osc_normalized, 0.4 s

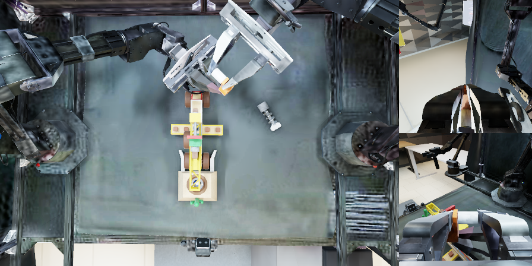R 128 -34 297, -68 68 -25, 71 71 0, 31. L 115 -34 242, -67 -69 25, 71 -70 -4, 0. Camera -1 1 700, 4 2 -100, 1 -100 -2

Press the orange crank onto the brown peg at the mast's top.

[0.002, 0.004, 0.004, 0.000, 0.000, 0.000, 1.00, 0.014, -0.018, -0.138, 0.073, 0.004, 0.008, 1.00]
